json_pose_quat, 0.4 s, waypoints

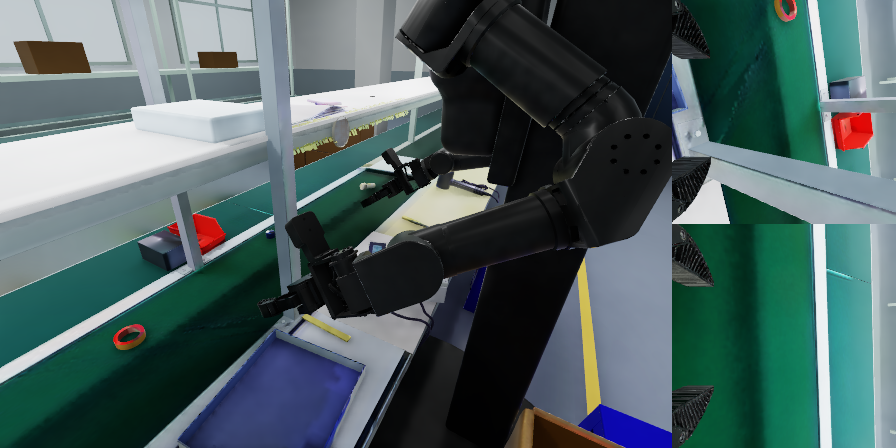R 353 -271 94, 79 -5 -61, -6 -100 0, 85. L 220 394 155, 78 -19 -59, -23 -97 0, 85. Camera -151 784 595, 47 -76 -46, -85 -53 0
{"right": {"position": [0.353, -0.271, 0.094], "rotation": [0.014, 0.898, -0.028, 0.439], "gripper": 0.085}, "left": {"position": [0.220, 0.394, 0.155], "rotation": [0.054, 0.886, -0.102, 0.449], "gripper": 0.085}}

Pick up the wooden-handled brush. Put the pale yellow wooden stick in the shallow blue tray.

{"right": {"position": [0.226, -0.305, 0.074], "rotation": [0.049, 0.904, -0.110, 0.411], "gripper": 0.059}, "left": {"position": [0.164, 0.345, 0.082], "rotation": [0.020, 0.899, -0.038, 0.436], "gripper": 0.057}}
